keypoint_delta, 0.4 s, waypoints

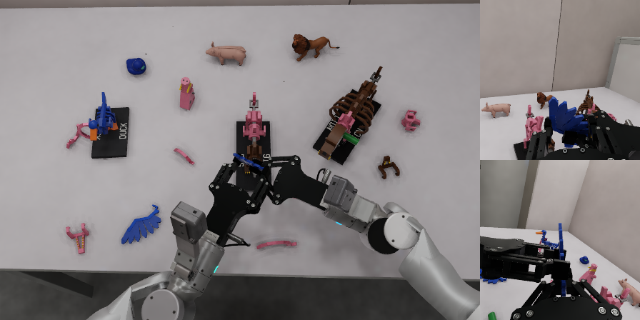R 19 683 294, -91 -12 40, 42 -30 86, 6. L 12 665 284, 48 -12 87, 85 -20 -49, 47. Camera 848, -1 91 41, 100 1 0

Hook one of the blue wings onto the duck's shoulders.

R500500500494505487506496513 L500500500462509522538491478
